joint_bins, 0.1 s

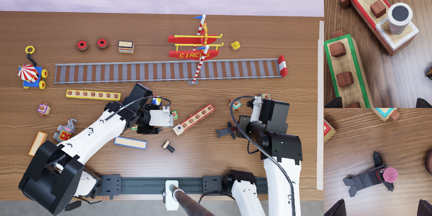R joints -9 52 46 -60 0 1, 204 -281 168, 41 -6 -91, -17 -99 -1, 47. L joints -34 90 47 -26 28 55, 224 9 87, 2 -58 -82, -100 4 -5, 55. Camera 40 21 912, 28 -2 -96, 0 -100 2

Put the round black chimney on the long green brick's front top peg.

128 128 128 128 128 128 125 123 130 134 117 125 138 157
